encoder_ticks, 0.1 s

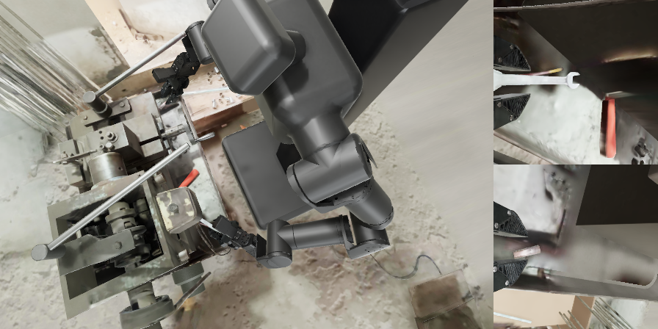R joints 35 -19 -13 -111 -4 36 16, 300 -387 55, 60 3 -80, 20 -97 12, 30. L joints 27 29 -7 -106 -13 16 -35, 298 194 53, 46 -49 -74, -80 -59 -11, 30. Camera 196 272 1164, -9 -22 -97, -92 38 0
2443,1831,1905,779,2002,2452,2231,30,2360,2372,1967,847,1895,2227,1645,30

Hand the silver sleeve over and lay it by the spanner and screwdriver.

2444,1829,1906,780,1999,2451,2228,30,2375,2377,1975,828,1896,2235,1642,30
